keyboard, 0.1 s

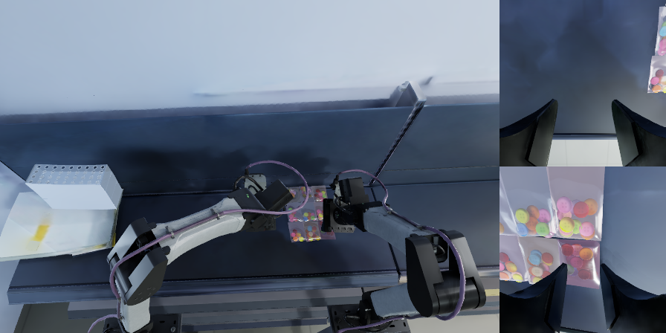R 255 894 373, -16 90 39, 99 17 3, 39. L 7 809 352, -2 87 49, 100 -1 4, 64. Camera 914, -1 82 57, 100 1 0

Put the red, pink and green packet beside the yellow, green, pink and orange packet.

R> x1
